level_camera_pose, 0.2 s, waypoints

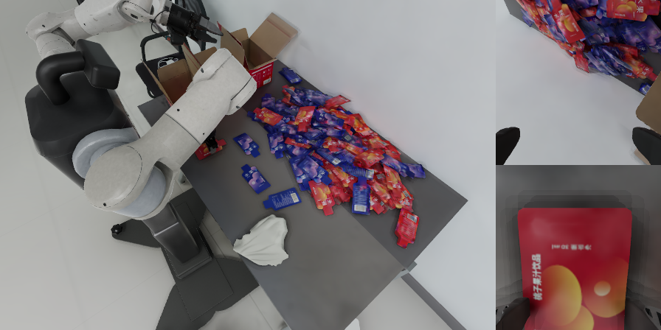R -161 820 631, 0 100 0, -52 0 85, 63. L -111 462 838, 87 49 4, -40 65 65, 81. Camera 837, 0 83 55, 100 0 0
R460705408500600500448500585063 L472616460587549504460565565081

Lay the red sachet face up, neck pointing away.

R460705408500600500448500585082 L472616460587549504460565565082
